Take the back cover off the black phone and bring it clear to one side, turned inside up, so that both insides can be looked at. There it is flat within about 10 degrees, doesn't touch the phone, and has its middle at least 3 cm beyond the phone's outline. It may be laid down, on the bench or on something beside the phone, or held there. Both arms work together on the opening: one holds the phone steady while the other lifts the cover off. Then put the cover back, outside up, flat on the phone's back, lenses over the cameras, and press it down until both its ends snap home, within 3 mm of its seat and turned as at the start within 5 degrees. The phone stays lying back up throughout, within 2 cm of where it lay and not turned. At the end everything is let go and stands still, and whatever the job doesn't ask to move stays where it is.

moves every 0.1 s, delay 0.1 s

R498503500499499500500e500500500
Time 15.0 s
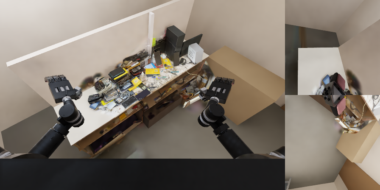C556 R619699376483561577599509514117e619654257 L373695374516562577598496482122e377654256 E500556

R490511499496496499500e499500499
R480521497492492499500e498501499
R469530494489488499500e497501498
R461537491487484498500e497501497
R453543487486481498500e496501497
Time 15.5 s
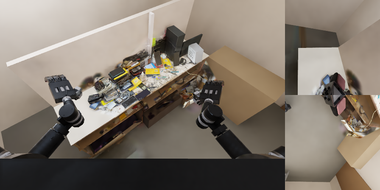C556 R609710374474572565596510528117e618654257 L373695374516562577598496482122e377654256 E500556

R447546482485479498500e495501497
R441547477485476499500e495502497
R437545473487474500500e495502496
R435542469489473500500e494502496
R433537466491472501500e494502496
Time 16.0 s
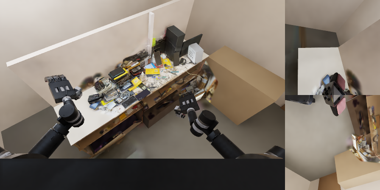C556 R574736360455586523571520567117e615655255 L373695374516562577598496482122e377654256 E500556

R433531465493473503500e494501496
R435524465496475505500e494501497
R438516466499476506500e494501496
R443510469501478506500e494501496
R447504473503482507500e493501497
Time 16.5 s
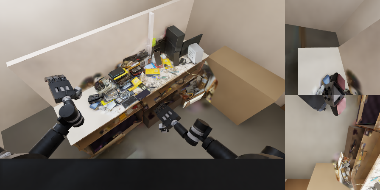C556 R543747344445583495534528590117e612656254 L373695374516562577598496482122e377654256 E500556

R453498477505485508500e494501497
R460493481506487508500e496501497
R467491487507491508500e496501498
R474489491507493506500e496501498
R480490493506495506500e497501498
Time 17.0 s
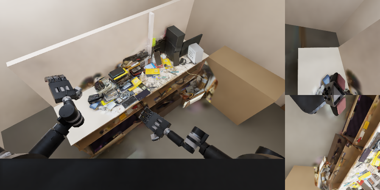C556 R521744334436576490507519598117e609656252 L373695374516562577598496482122e377654256 E500556

R485490496506496505500e497500498
R490493497503498503500e498500498
R494496499502499502500e499500499
R498498499e499500500
hold
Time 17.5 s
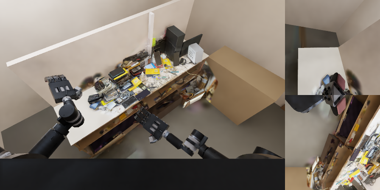C556 R515741333432573492501512599117e608656251 L373695374516562577598496482122e377654256 E500556

hold
hold
hold
R499499499500501500467 L505501497500502500462
R499498499501501501467 L509502494500503500462
R500496497501502502500 L517505489500506501500
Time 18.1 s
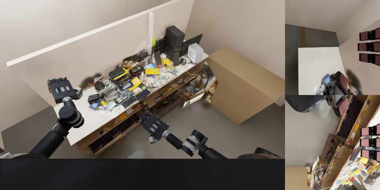C556 R515740333431572493502512599083e608656250 L375695373517562577598496481083e377654254 E500556

R500494497501503503500 L525506485501509501500
R500492496501504504500 L533508478501512501500
R500491495501504505500 L539510474500514501500
R500490493501505506500 L543512472500515501500
R501490494501505505500 L545511471501515501500
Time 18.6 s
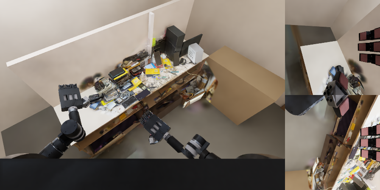C556 R515736331426567499507509599084e608657244 L392699363532561572592498461084e374656244 E500556

R500490494501505505500 L546511470501516501500
R500489494501505506500 L546512470500516502500
R500489493501505506500 L545512470500516502500
R500489494502505505500 L546511470501516501500
R500489494501505505500 L546511470501516501500
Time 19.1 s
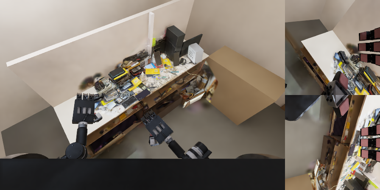C556 R515730327420559508515508599084e606658235 L417705348551561561576501435084e371657233 E500556

R500489494501505506500 L546511471501516502500
R500489494502505506500 L546510471501516502500e507501481
R500490493501505505500 L546511471501516501500e510501479
R500490493501505505500 L545512470500516501500
R500489494502505506500 L546511471501516502500
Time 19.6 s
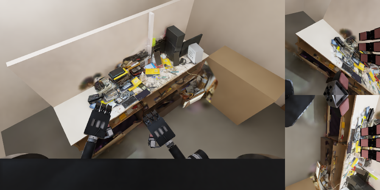C556 R515724324415550516523507597084e604657228 L442711332566561544552504415085e373657226 E500556

R500490494501505505500 L544510473501515502500e509501493
R500491495501505505500 L542509474501515501500e511501491
R500492496501504504500 L534509477500512501500
R500494496500503503500 L528507482501510501500
R500496497500503502500 L520504488501507500500
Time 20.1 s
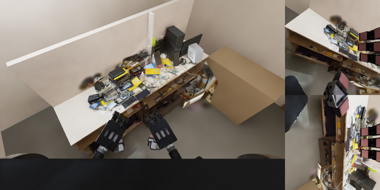C556 R515719322412542524530507595084e600657222 L464716319574562526528506404085e376658224 E500556

R501498498501502501500 L513503493500504501500e510500489
L506501497e509500487
L500501498
hold
hold
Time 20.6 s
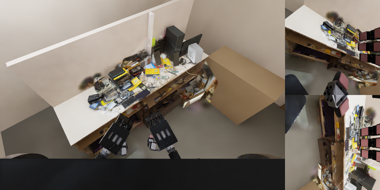C556 R515718321412540527532507595084e600656221 L469716316575562522523506403085e379658223 E500556

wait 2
B503496502
B507493505
B510489508
B513486510
B515485511
B515484512
B515484513
B515484513
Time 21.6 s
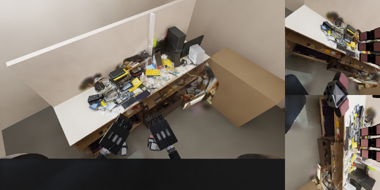C556 R515718321412540527532507595084e599656221 L469716316575562522523506403085e378658223 E500556

B515484513
B516484513
B516483513
B516483513
B516483513
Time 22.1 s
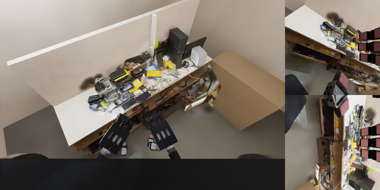C556 R515718321412540527532507595084e599656221 L469716316575562522523506403085e378658223 E500556

B515483513
B515484513
B515484513
B515484513
B515484513
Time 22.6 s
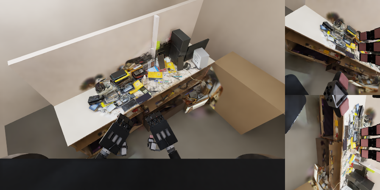C556 R515718321412540527532507595084e599656221 L469716316575562522523506403085e378658223 E500556

B515484514
B516484513
B516484514
B516483513
B515483513
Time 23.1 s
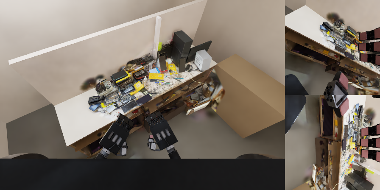C556 R515718321412540527532507595084e599656221 L469716316575562522523506403085e378658223 E500556

B515483514
B515483513
B515484513
B515484513
B515484513
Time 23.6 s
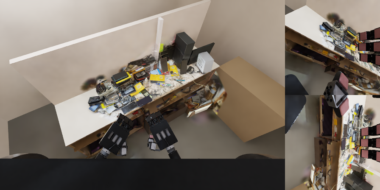C556 R515718321412540527532507595084e599656221 L469716316575562522523506403085e378658223 E500556

B515484513
B515483513
B516483514
B516483514
B516483513
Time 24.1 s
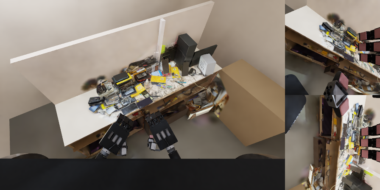C556 R515718321412540527532507595084e599656221 L469716316575562522523506403085e378658223 E500556

B515484513
B515484513
B515484513
B515484513
B515484513
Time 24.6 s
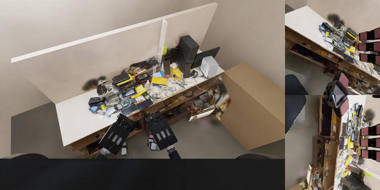C556 R515718321412540527532507595084e599656221 L469716316575562522523506403085e378658223 E500556

B515483513
B515483513
B515483513
B515483514
B515484513
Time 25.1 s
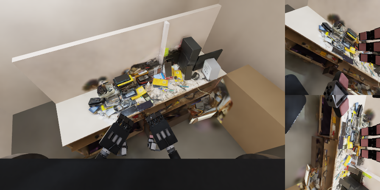C556 R515718321412540527532507595084e599656221 L469716316575562522523506403085e378658223 E500556

B515484513
B515484514
B515484514
B515483513
B516483513
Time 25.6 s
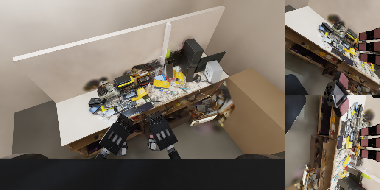C556 R515718321412540527532507595084e599656221 L469716316575562522523506403085e378658223 E500556

B516483513
B516483513
B515483513
B515484513
B515484513
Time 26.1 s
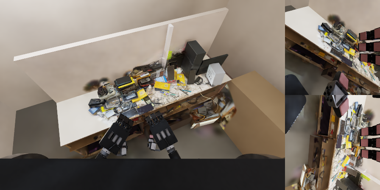C556 R515718321412540527532507595084e599656221 L469716316575562522523506403085e378658223 E500556

B515484513
B515484514
B515483514
B515483514
B515483513
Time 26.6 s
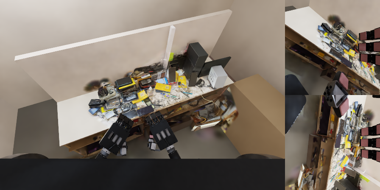C556 R515718321412540527532507595084e599656221 L469716316575562522523506403085e378658223 E500556

B515483513
B515483513
B515484513
B515484513
B515484513
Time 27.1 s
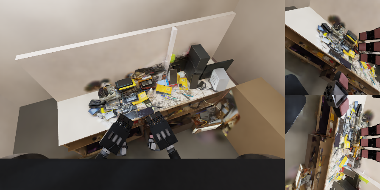C556 R515718321412540527532507595084e599656221 L469716316575562522523506403085e378658223 E500556

B515483513
B515483513
B515483514
B515483513
B515483513
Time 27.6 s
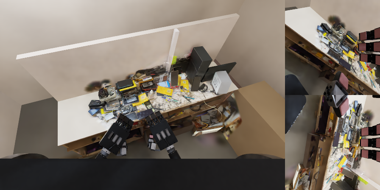C556 R515718321412540527532507595084e599656221 L469716316575562522523506403085e378658223 E500556

B515484513
B515484513
B515484514
B515483514
B515483513
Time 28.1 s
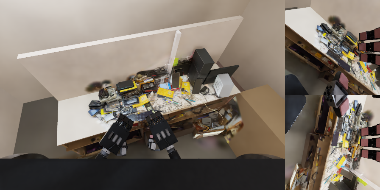C556 R515718321412540527532507595084e599656221 L469716316575562522523506403085e378658223 E500556

B515483513
B515483513
B514483513
B514483513
B514483513
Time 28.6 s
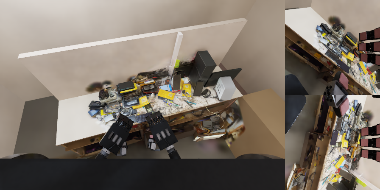C556 R515718321412540527532507595084e599656221 L469716316575562522523506403085e378658223 E500556

B515484513
B515484513
B515484513
B515483514
B515483514
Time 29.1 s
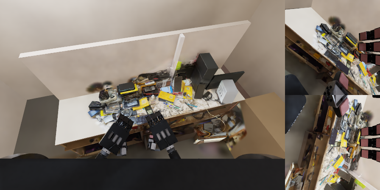C556 R515718321412540527532507595084e599656221 L469716316575562522523506403085e378658223 E500556

B515483513
B515483513
B515483513
B515483513
B515484513
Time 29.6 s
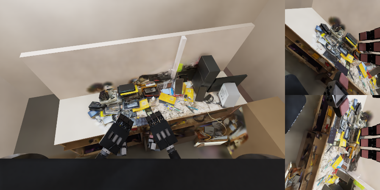C556 R515718321412540527532507595084e599656221 L469716316575562522523506403085e378658223 E500556

B515484514
B514484514
B514483513
B514483513
B515483513
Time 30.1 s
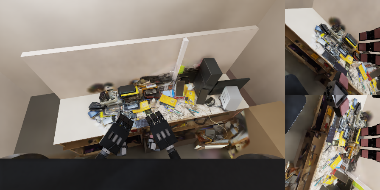C556 R515718321412540527532507595084e599656221 L469716316575562522523506403085e378658223 E500556

B515483513
B515483513
B515483513
B515483514
B515483513
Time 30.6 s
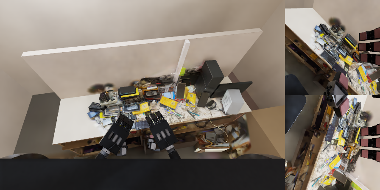C556 R515718321412540527532507595084e599656221 L469716316575562522523506403085e378658223 E500556

B514484514
B514484513
B514484513
B514483513
B515483513
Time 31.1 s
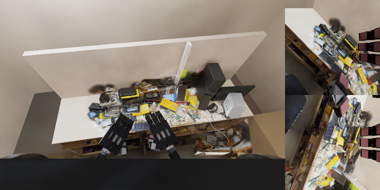C556 R515718321412540527532507595084e599656221 L469716316575562522523506403085e378658223 E500556

B515483513
B515483513
B515483514
B515483514
B514483514
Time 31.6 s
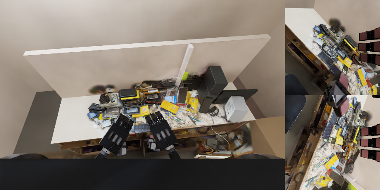C556 R515718321412540527532507595084e599656221 L469716316575562522523506403084e378658223 E500556

B514483513
B514483513
B514484513
B515484513
B515484513
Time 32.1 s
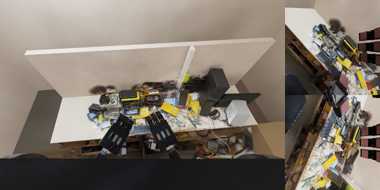C556 R515718321412540527532507595084e599656221 L469716316575562522523506403084e378658223 E500556

B515483513
B515483513
B514483513
B514483513
B514483513
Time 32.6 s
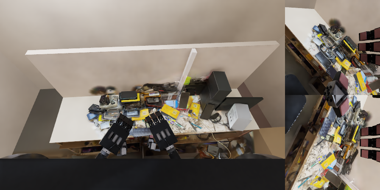C556 R515718321412540527532507595084e599656221 L469716316575562522523506403084e378658223 E500556

B514483513
B515483513
B515483514
B515483514
B515483514
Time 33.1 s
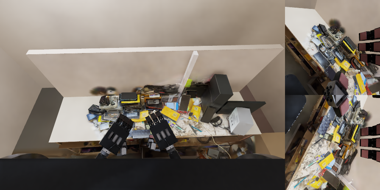C556 R515718321412540527532507595084e599656221 L469716316575562522523506403084e378658223 E500556

B514483513
B514484513
B514484513
B514484513
B514483513
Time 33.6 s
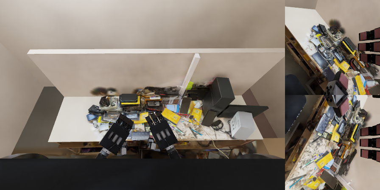C556 R515718321412540527532507595084e599656221 L469716316575562522523506403084e378658223 E500556

B511487510
B508490507
B504494505
hold
hold
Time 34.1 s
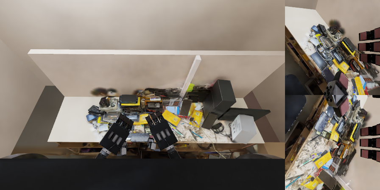C556 R515718321412540527532507595084e599656221 L469716316575562522523506403084e378658223 E500556

hold
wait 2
B505499503
B509500506
B509500506
B508500504
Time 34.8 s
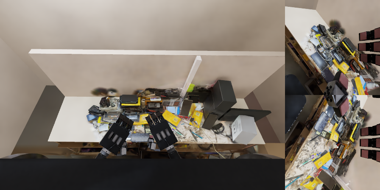C556 R515718321412540527532507595084e599656221 L469716316575562522523506403084e378658223 E500556

B506500503
hold
hold
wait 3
R500507500e500507500 L500507500e500507501
R500514500e500514500 L500514500e500514501
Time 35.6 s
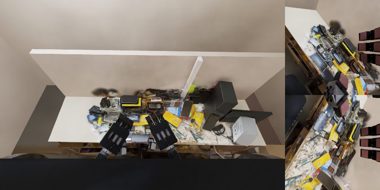C556 R515718321412540527532507595084e599657221 L469716316575562522523506403084e378658223 E500556

R500517500e500518500 L500518500e500518500
R500517500e500518500 L500518500e500518500
R500518500e500518500 L500518500e500518500
R500518500e500518500 L500518500e500518500
R500518500e500518500 L500517501e500518500
